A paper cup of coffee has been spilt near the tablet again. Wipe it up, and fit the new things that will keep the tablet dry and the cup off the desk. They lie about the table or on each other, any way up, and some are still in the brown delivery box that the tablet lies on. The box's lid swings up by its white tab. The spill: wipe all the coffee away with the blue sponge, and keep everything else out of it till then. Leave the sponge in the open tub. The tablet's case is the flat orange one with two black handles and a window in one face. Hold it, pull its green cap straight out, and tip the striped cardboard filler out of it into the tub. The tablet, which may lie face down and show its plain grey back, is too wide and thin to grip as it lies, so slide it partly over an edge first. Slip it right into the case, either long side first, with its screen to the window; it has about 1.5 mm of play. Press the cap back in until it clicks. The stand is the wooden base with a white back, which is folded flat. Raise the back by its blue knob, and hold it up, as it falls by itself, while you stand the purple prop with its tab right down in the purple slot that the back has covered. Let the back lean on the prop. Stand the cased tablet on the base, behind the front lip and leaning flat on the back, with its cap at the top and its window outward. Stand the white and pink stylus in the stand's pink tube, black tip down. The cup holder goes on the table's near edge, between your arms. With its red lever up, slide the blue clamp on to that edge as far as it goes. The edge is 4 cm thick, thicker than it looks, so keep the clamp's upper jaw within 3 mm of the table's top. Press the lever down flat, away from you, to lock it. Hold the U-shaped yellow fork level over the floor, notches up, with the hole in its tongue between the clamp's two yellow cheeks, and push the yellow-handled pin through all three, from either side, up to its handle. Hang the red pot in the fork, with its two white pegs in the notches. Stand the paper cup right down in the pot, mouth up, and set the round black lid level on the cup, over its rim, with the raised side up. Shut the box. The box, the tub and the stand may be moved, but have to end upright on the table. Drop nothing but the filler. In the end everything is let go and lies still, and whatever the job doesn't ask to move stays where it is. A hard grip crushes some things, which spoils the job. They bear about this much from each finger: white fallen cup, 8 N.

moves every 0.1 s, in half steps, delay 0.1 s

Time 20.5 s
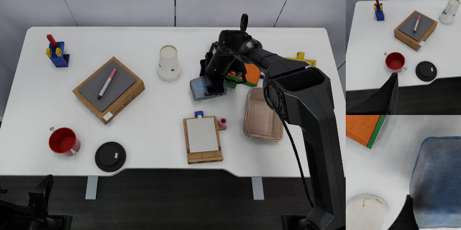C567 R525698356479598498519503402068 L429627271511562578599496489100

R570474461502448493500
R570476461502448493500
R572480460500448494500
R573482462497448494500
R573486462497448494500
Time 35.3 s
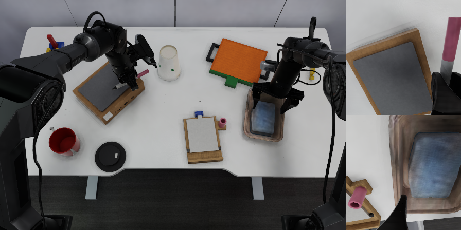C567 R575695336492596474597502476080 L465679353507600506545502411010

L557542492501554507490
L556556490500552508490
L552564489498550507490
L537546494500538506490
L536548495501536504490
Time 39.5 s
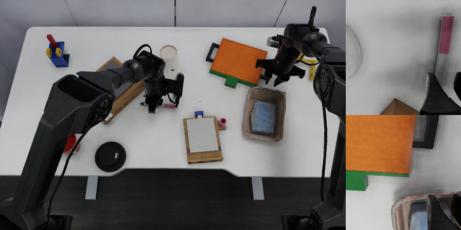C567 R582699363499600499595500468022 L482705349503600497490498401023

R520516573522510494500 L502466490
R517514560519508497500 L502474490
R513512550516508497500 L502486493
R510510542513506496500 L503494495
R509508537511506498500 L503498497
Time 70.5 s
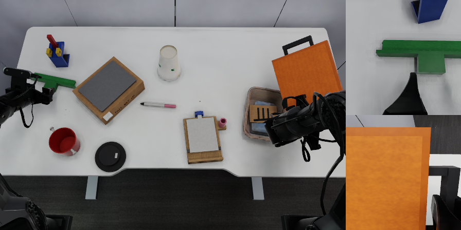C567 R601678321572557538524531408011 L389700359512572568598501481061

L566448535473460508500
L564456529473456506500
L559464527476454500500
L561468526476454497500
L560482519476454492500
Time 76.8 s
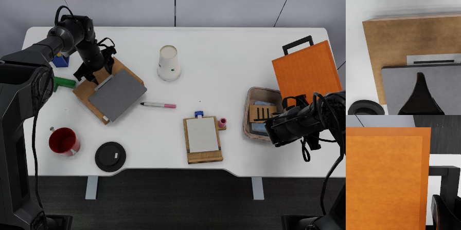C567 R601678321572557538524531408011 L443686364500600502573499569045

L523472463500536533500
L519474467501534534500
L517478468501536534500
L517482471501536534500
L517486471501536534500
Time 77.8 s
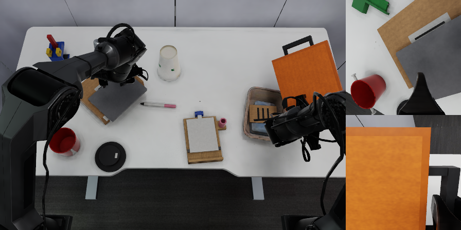C567 R601678321572557538524531408011 L454679351461591514591535525045

L514516474498536537500
L513522472496536538500
L513524472498536537500
L513522475498538537500
L514522480499538535500
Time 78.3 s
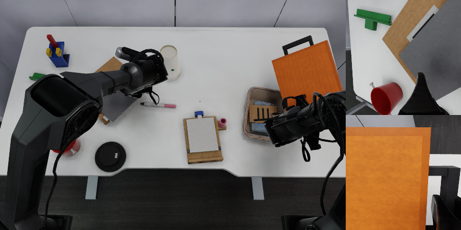C567 R601678321572557538524531408011 L458681346447581525584554501045

L514524480499538535500
L514526480499538535500
L515528478499538535500
L517530480499538535500
L518530481499538535500
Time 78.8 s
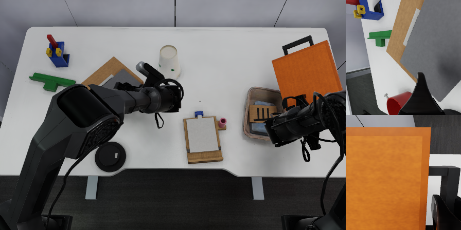C567 R601678321572557538524531408011 L462686341440569540568571480045

L514530482501534531500
L511528485501530528500
L508524488502526523500
L505518490502518517500
L503514492501516516500
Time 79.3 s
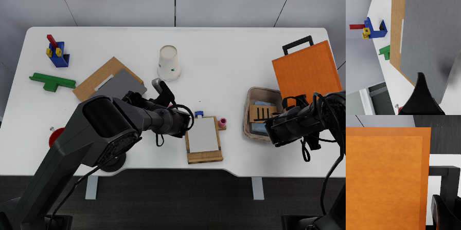C567 R601678321572557538524531408011 L465691338439559552549580466045

L502514490502514514500
L502516490501514516500
L500514492501512513500
L499508496501508507500
L500502500501504501500
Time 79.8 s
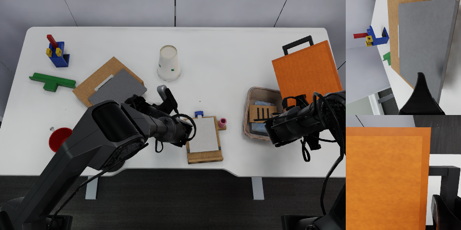C567 R601678321572557538524531408011 L466693337440556557541583462045

hold
hold
hold
hold
hold
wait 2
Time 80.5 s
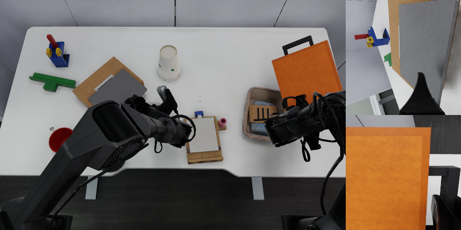C567 R601678321572557538524531408011 L466693338440555558540583462045

hold
hold
L489516512
L479530524
L470536535
L465534542501500499500
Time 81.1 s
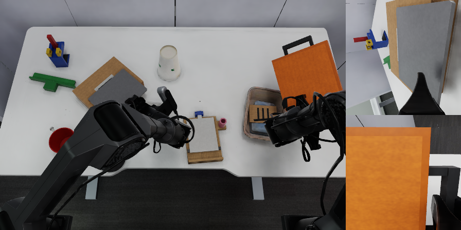C567 R601678321572557538524531408011 L465696339441555559539584461045

L468528542
L471526539
L480514526
L489502512500498500500
L496496504
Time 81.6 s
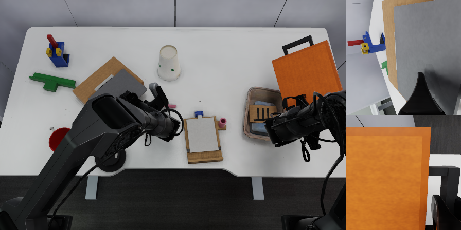C567 R601678321572557538524531408011 L459701345441555559539583462045

L497498503
L483450508500496503486
L468402512498494504486
L467404514498494504488
L468428512500494503494
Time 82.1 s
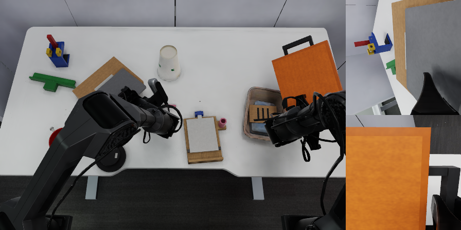C567 R601678321572557538524531408011 L458693346442555560539583461030

L479472503500494503493
L486498496498494504500
L496508493500496503494
L503514492
L502506496
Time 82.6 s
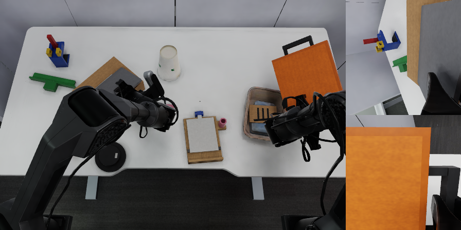C567 R601678321572557538524531408011 L456689347441555559539583461020

L499494501
L488478508
L481468512
L485474511
L494486508501498501500
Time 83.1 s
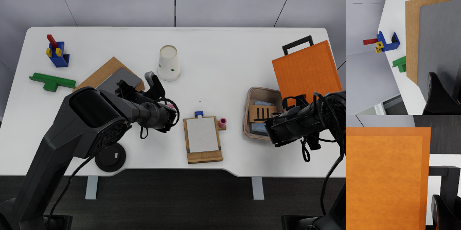C567 R601678321572557538524531408011 L457688347441555559539583461019

L495494507
L494494505500498500480
L494494505500498500480
L494494505501498501493
L497504503499500499493
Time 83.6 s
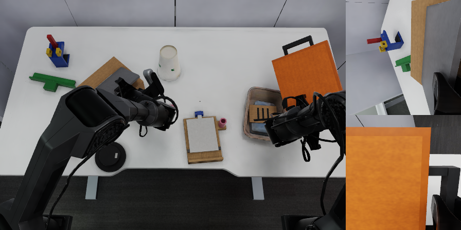C567 R601678321572557538524531408011 L456686348440554559539584462007

L497504503499498499493
L497504503
L497504503
L497504503
L497504503
L497504503
L497504503
L500504503
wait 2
L501504499
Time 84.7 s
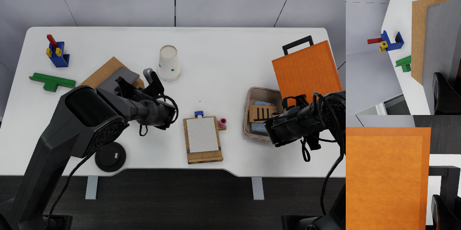C567 R601678321572557538524531408011 L456686348440554559539584462007

L501504499
L501504499
L500504500
L500474494497500500493
L499444490497502503494
L496440490
L504434478488512505493
L513434467481522506493
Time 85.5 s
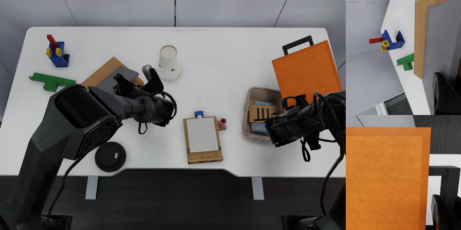C567 R601678321572557538524531408011 L456681347442557558540582459007

R476502497498492510490 L520438453473530508493
R455506495496482522490 L521444449471536510493
R435510491494476532490 L520448447471538510493
R420512491492472539490 L517450447474540510493
R414512491491470541490 L517450447475540509493
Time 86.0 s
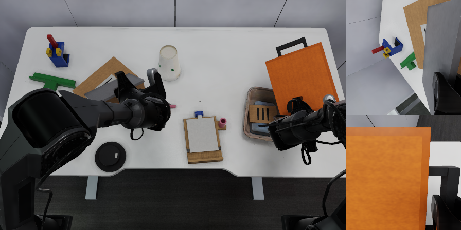C567 R595679319562566542526534409011 L459670338452567558526573437007

R413512490491470541490 L519450446478542509493
R413512490489470542490 L519452446480544507493
R413512490489470542490 L519452446480546507493
R411512488489470542490 L517452447483546508493
R411510488489470542490 L518452449484546506493
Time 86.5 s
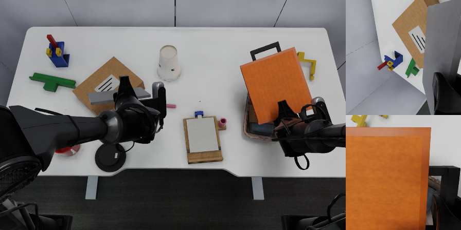C567 R578680317531583547531538413011 L463661328468575558502562421007

R408506491488470543490 L518454449487548504493
R404502498488470543490 L520456447490548504493
R401506495485470543490 L519456446491550502493
R400508496484472542490 L520456447494550503493
R398508494482472543490 L518456449497550500493
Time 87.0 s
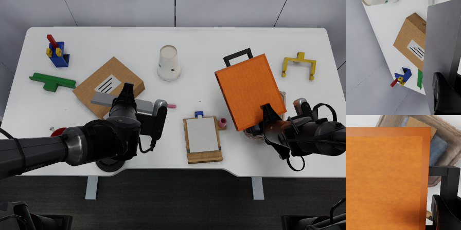C567 R561681313498591541535539415011 L466652319487580559475555420007

R398510492481470541490 L518458449499550499493
R400510487479466540490 L518460449501550499493
R402506486479462540490 L521460449503552500493
R402504486479460540490 L521460449506552497493
R403502485478462541490 L520458450506550497493
